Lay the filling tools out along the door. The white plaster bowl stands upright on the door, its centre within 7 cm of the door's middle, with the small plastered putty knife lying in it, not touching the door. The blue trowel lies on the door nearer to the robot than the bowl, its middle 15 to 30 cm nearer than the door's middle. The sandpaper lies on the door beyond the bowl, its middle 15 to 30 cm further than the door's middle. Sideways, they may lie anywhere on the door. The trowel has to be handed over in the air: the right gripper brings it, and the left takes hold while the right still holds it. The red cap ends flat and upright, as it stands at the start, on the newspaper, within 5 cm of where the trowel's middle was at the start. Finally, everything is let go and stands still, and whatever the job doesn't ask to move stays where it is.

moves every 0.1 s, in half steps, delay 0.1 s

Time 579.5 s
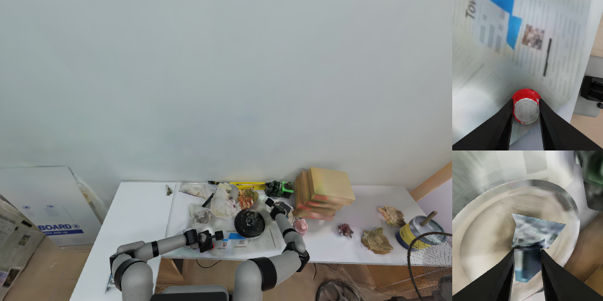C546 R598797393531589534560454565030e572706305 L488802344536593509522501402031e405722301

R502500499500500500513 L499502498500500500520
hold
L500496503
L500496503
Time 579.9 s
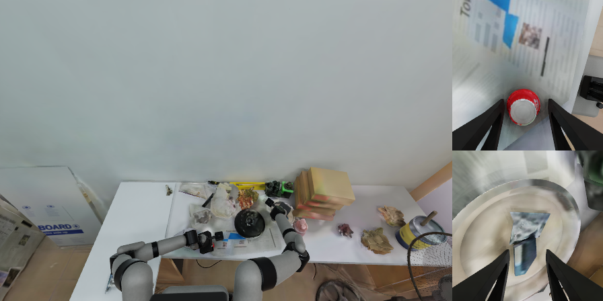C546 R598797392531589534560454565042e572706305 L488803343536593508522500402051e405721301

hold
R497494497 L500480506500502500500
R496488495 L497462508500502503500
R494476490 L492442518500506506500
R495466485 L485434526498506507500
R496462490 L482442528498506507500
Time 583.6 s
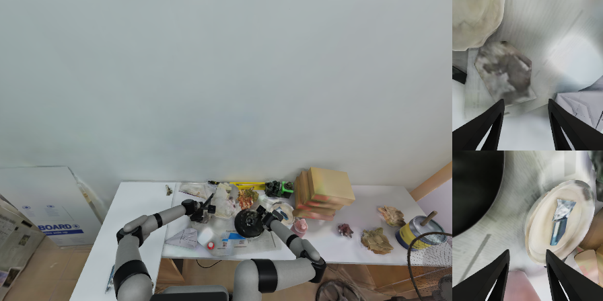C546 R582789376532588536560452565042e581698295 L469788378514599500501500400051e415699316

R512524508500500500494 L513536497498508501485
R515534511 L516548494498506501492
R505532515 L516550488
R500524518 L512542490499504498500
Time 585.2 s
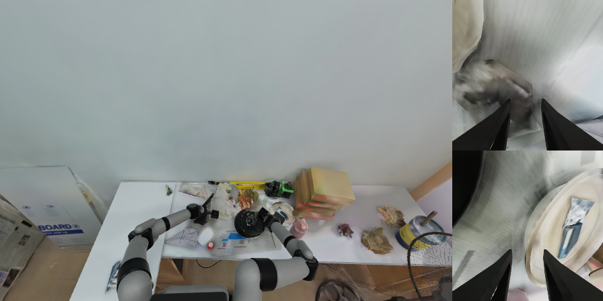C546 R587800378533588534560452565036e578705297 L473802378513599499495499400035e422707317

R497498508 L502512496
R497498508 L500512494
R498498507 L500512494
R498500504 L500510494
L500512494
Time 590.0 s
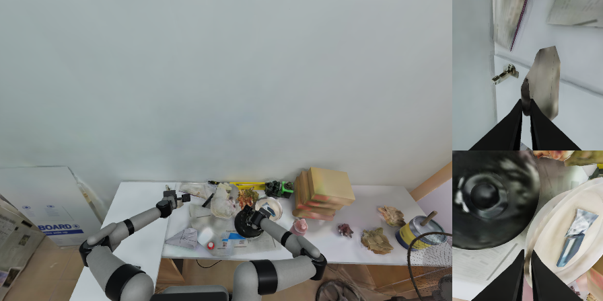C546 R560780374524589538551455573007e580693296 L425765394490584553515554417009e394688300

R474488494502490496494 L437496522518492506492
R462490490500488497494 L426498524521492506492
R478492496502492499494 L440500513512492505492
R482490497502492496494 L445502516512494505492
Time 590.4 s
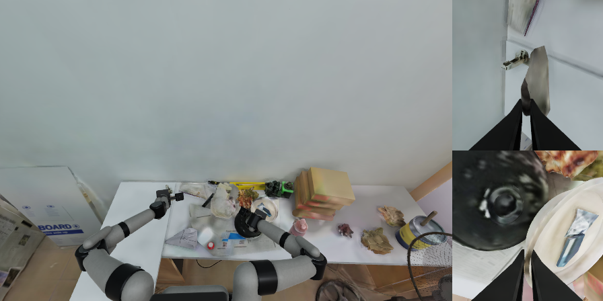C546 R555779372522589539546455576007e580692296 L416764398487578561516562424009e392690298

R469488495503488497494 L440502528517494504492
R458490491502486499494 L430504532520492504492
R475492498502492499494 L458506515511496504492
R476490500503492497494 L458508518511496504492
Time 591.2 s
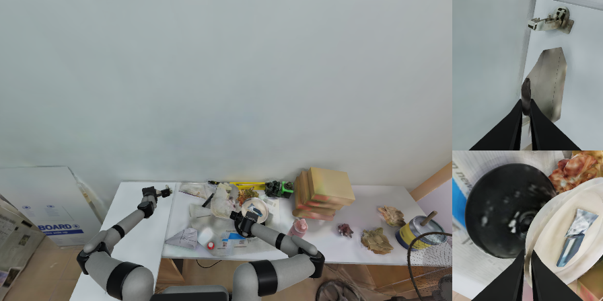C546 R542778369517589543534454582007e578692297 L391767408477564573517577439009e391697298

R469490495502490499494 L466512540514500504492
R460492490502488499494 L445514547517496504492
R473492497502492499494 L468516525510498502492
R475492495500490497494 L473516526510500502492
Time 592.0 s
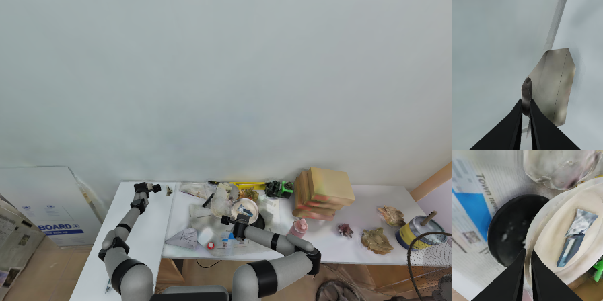C546 R530777366511588545522453586007e576692299 L374771422472550582514587452009e401709307

R454490490502484499494 L503500550517506501492
R461492491502488499494 L499514530510500499492
R486492502 L501534504502500499492e533560498
R500494503 L506548492
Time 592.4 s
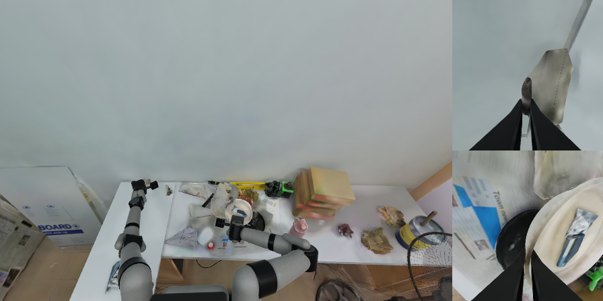C546 R522776364507589546516454587007e575692301 L369770429471541586512591460008e411716312

R483492499502494499494 L523526493
R483494499502494499494 L529522485495500497492
R470492496502490499494 L524522466492500497492e439480463
R465492493502488499494 L503536442487496498492e436474460
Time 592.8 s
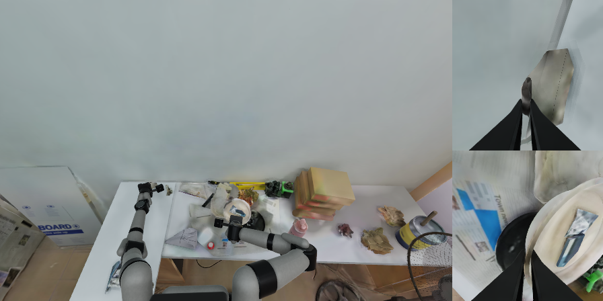C546 R520776363506588547512453587007e574693302 L380778427477547585515588455008e409722307

R455490491502486499494 L499536438487494503492
R457488493502486499494 L517534446487496500492
R461490494502488499494 L528536452486498496492
R473492497502492499494 L521530466489500496492
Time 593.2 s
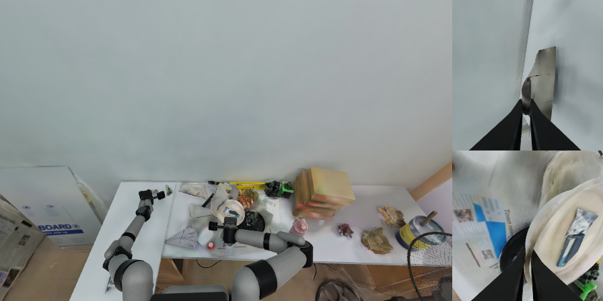C546 R512775361502589547505453588007e572693304 L382784417475553581515585449008e400720301

R479492497502494499494 L513530473490498498492
R482492497502494499494 L506528476492496499493
R479492497502492499494 L513528478492500497493
R483492499503494497494 L516526481492500497492
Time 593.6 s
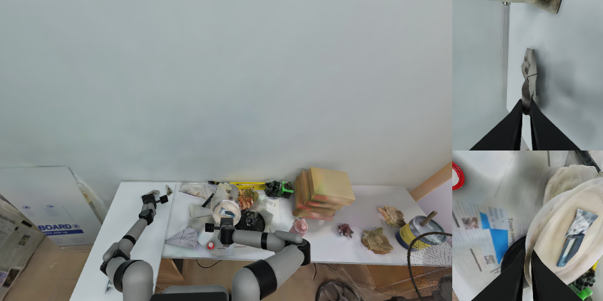C546 R507774360499589546501454589007e570693306 L386790412476559577517581444008e399721299

R486494499 L508520485493500498492
R489494499502496499494 L505516488
R492496499 L505514488496498498492
R493494501 L506512489
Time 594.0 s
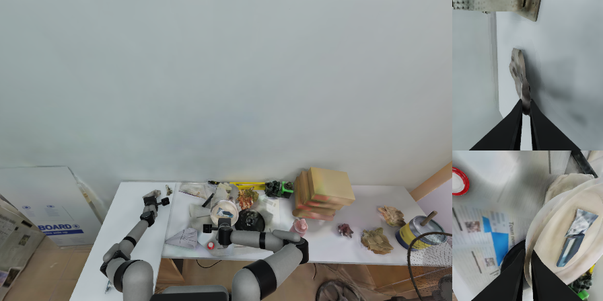C546 R505774360499589546499454589007e569693307 L388794410477562575518579441008e399722298

R490494501 L503510492
R493494501502496499494 L503510492497500500492
R494496500 L505512490494500500492
R496494501 L503510492
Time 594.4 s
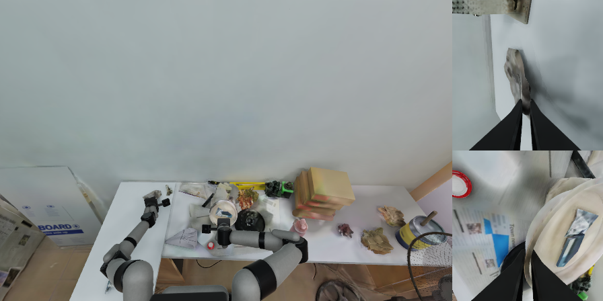C546 R504774359498589546497454589007e568693307 L389795409477563574518578440008e399722298

R494496502 L500504494
R497496503
R498496501
L499502496
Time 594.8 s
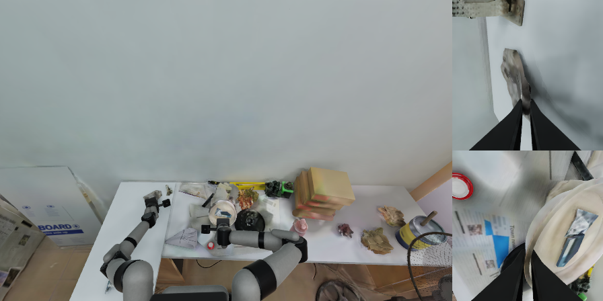C546 R503774359497589546497454589007e568693308 L389796409477564574518577439008e399723298

L499502496
R501496502
hold
hold
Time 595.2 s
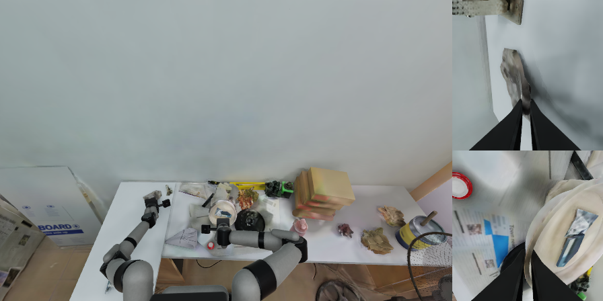C546 R503774359498588547497453588007e568693308 L389796408477564573519577439008e399722297

hold
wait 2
L500500500500500500526
L500500500500500500526
L500500500500500500520
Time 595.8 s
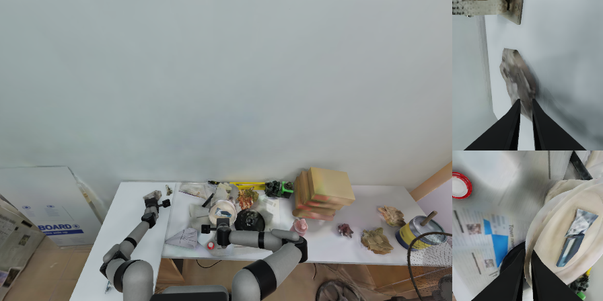C546 R503773359498588547497453588007e568693308 L389796408477564573519577439030e399722297

hold
hold
hold
hold
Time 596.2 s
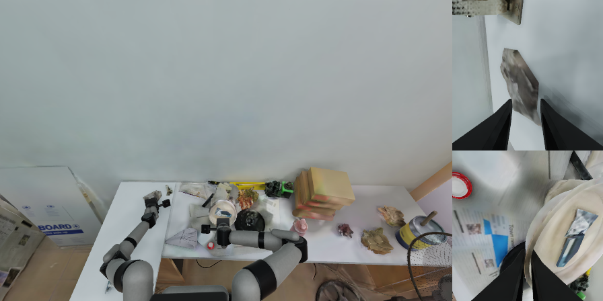C546 R503773359498588547497453588007e568693308 L389796408477564573519577439032e399722297

R482502497500494500494 L502486493
R462502496500488500494 L504472486
R438504493500484500494 L499456480
R429502495501480502494 L488448474
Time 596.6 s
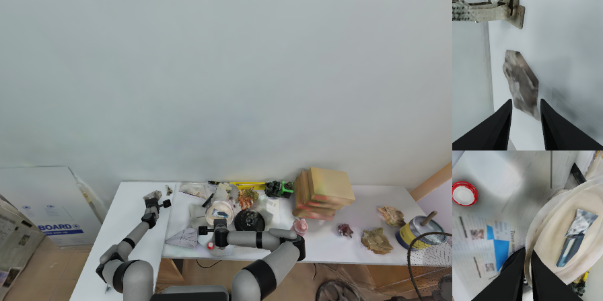C546 R498773358495588547492453588007e565693310 L391793406478564573519576438032e396720295

R424502492501478502494 L485444471
R453502498500488500494 L485460486
R451502498498488501494 L474466485
R439504494500482500494 L464464473
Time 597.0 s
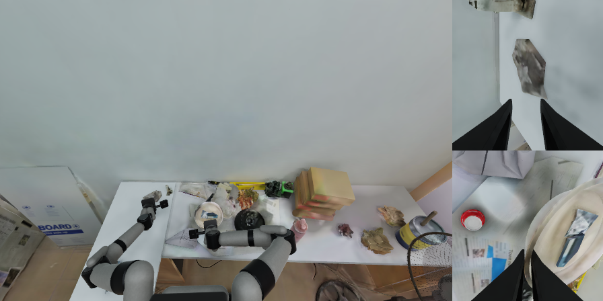C546 R485774357490588546481453586007e558695315 L389784401478565573519576438032e388712289

R423504490501478502494 L453456467
R442500491500484503494 L460470479
R448502495498486501494 L466470482
R438504495500482500494 L468462478
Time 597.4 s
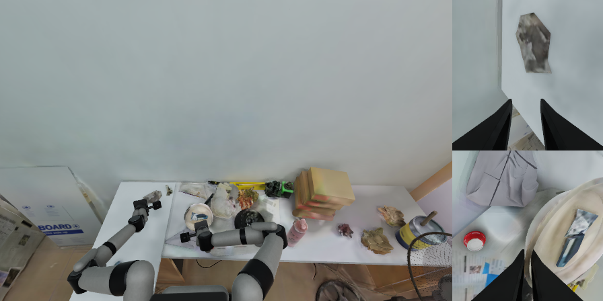C546 R473774355484588545471453583007e551695318 L381779395476565572519576437032e383706285

R424504492501478502494 L458454473
R442500491500484503494 L459466480
R447502493498486501494 L466464482
R439504494500484500494 L469460479
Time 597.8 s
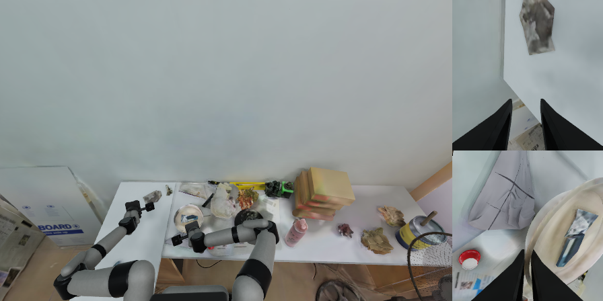C546 R462775353479588542462453579007e544695322 L374773389475566571519575437032e380698280

R426504490500478500494 L461454473
R443500489500484503494 L462466480
R447500493500486503494 L466466482
R439506494500482500494 L472460479
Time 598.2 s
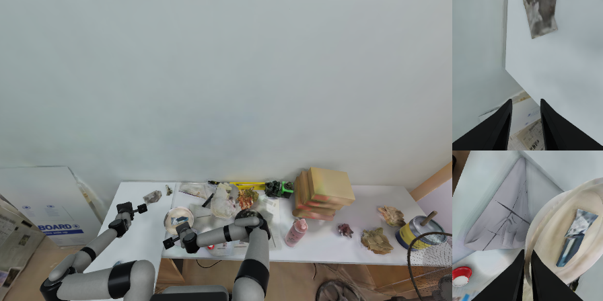C546 R449775351474588540453452574007e534695324 L367768383476566571520575437032e378689275

R424506489500478500494 L458452473
R441500487498484501494 L462460483
R446500489498484501494 L467462483
R438504493500482500494 L470462478
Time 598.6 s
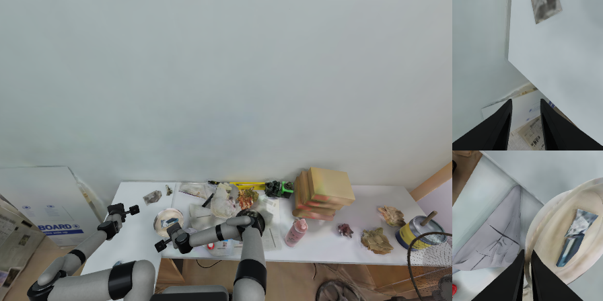C546 R438776349469588536445453568007e527696325 L360762378475566571519575437032e377682271

R428504493500480500494 L460454471
R443498486498484501494 L463460484505500503500
R446502486498486501494 L483476499
R438506493500482500494 L502492506
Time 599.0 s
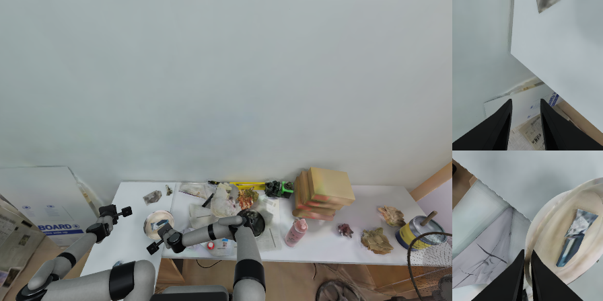C546 R427776347466588533437453561007e519696325 L354756373476565572519576437032e377675268

R427506492500480500494 L505494506
R444502485497486503494 L502494506
R446510486497488503494 L500494506
R438522490498486501494 L501496504
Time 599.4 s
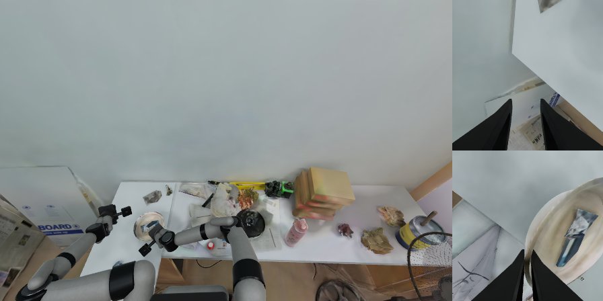C546 R415777346463588530430452554007e511697324 L354755373476565572519576438032e377675268

R434524491500486500494 L503498503
R433534481496488501494
R437546485496492501494
R447550490
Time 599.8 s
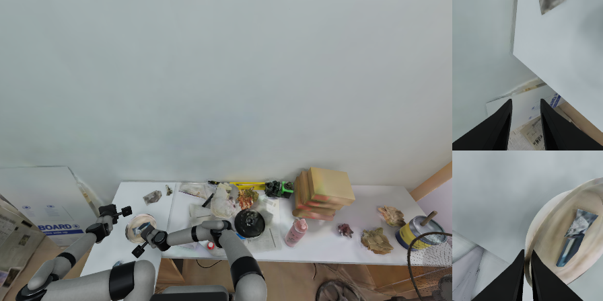C546 R402784347461588527426452548007e501702321 L355755373476564573518577438032e377675268

R465530488497496503494
R468522485
R474528494
R476532494
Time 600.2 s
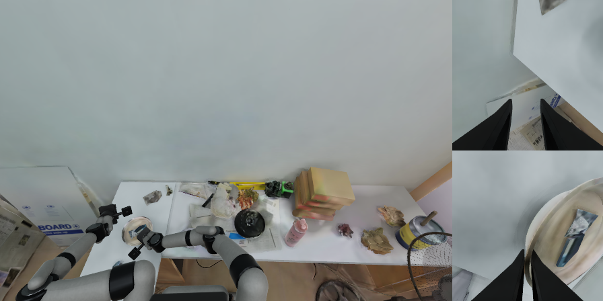C546 R397790346460588526426453547007e495707318 L355755373476564573518577438032e377675268

R477526491
R477516491
R481512493
R483512493e492522488
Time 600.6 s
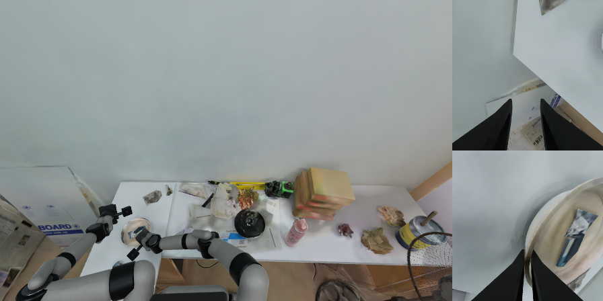C546 R394795346461588526426453548007e490711314 L355755373476564573518577438032e377675268

R488512492e496524490
R492512491
R493512495
R490508498
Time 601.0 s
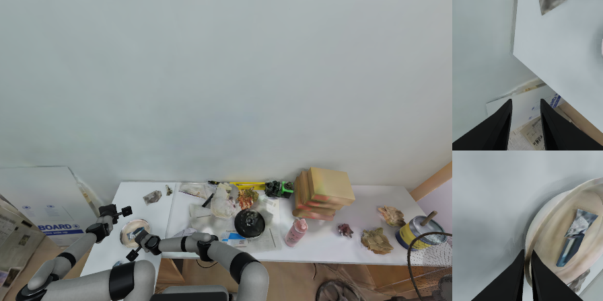C546 R393797346460588526426452547007e489713313 L355755373476564573518577438032e377675268

R488506492
R491504492
R495504494e503514497
R498504494e504514499
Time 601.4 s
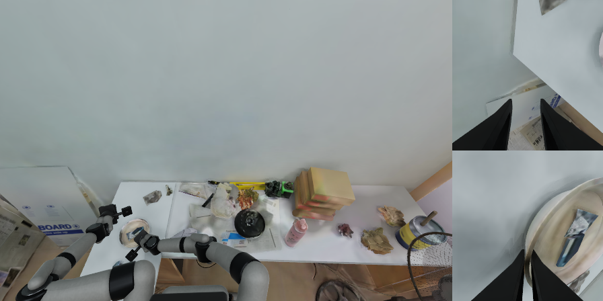C546 R391797346460588527426452546007e487714312 L355755373476564573518577438032e377675268

R499506493
R501506492
R502506493
R502504496
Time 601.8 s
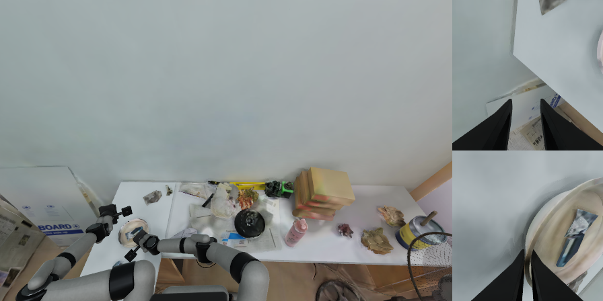C546 R391797346459587526426452546007e488715311 L355755373476564573518577438032e377675268

R500502497
hold
hold
hold
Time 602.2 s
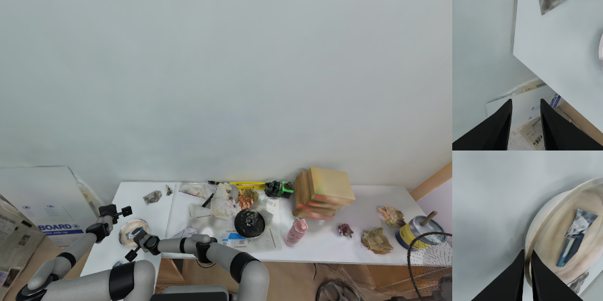C546 R391797346459588526426452546007e488715311 L355755373476564573518577438032e377675268

hold
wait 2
R500500500500500500526
R500500500500500500526
R500500500499500498520
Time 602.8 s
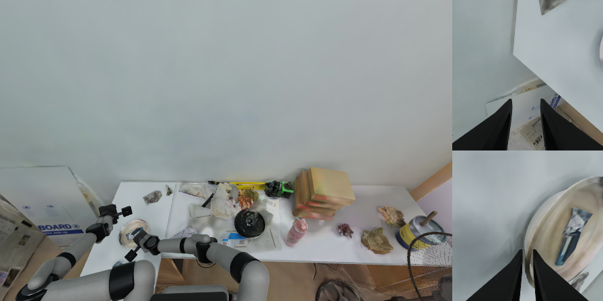C546 R390797345459588526426452547020e488715311 L355755373476564573518577438032e377675268

hold
R503504500
R504504502
R504504502
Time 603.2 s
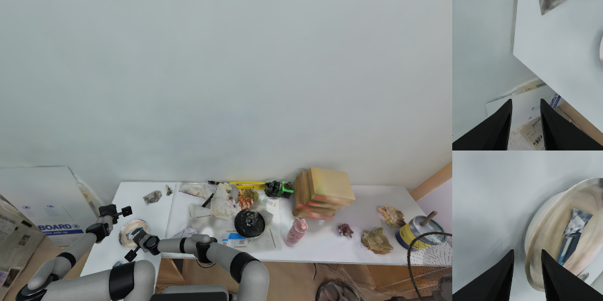C546 R391797345459588525426452547032e489714312 L355755373476564573518577438032e377675268

R510486496
R515470493
R532438488
R551422485
R565414489
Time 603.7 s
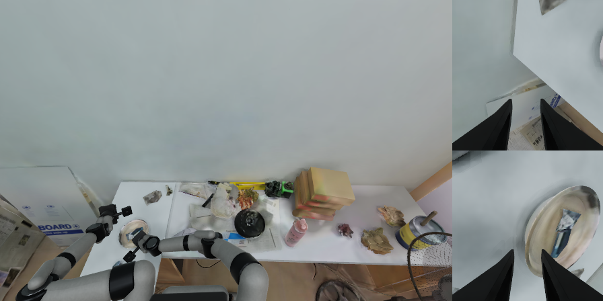C546 R394785339458588523425452547032e497710317 L355755373476564573518577438033e377675268

R571414494506502498500
R573416493506504498500e576454530
R572416488e572454522
R544450499
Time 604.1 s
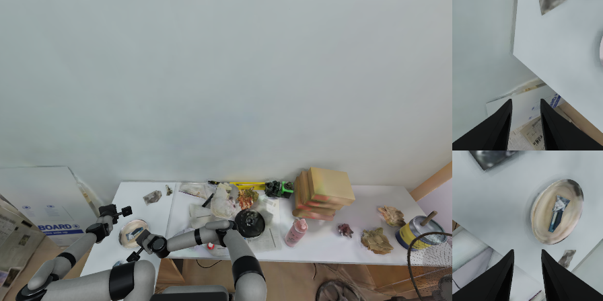C546 R406770335459588524425452546032e508702323 L355755373476564573518577438033e377675268

R519486510
R508504509
R505502506
R505504506
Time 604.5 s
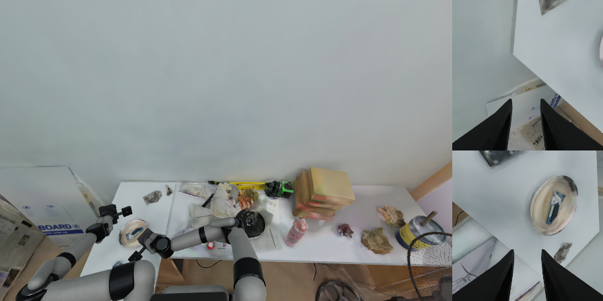C546 R409765335459587526426451546032e513699325 L355755373476564573518577438033e377675268

R504504505
R503502503
hold
hold
hold
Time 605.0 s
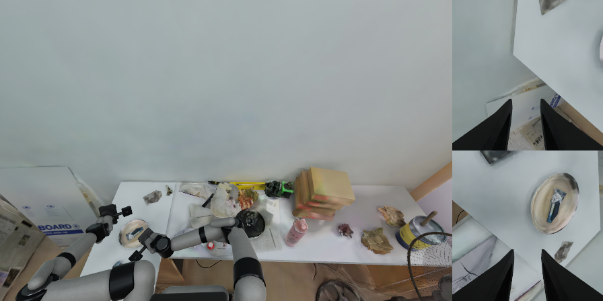C546 R409765336459587526426451546032e513699325 L355755373476564573518577438033e377675268

hold
hold
hold
hold
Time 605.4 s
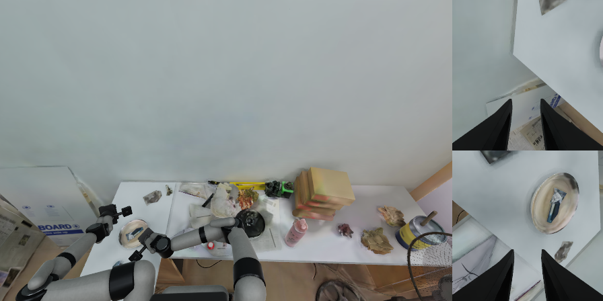C546 R409765336459587526426452546032e513699325 L355755373476564573518577438033e377675268

hold
hold
hold
hold
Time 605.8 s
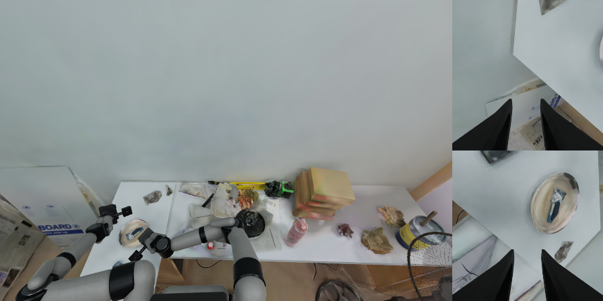C546 R409765336459587526426452546032e513699325 L355755373476564573518577438033e377675268

hold
hold
hold
hold
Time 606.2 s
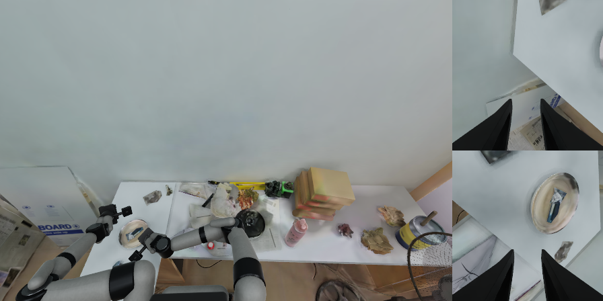C546 R409765336459587526426452546032e513699325 L355755373476564573518577438033e377675268

done
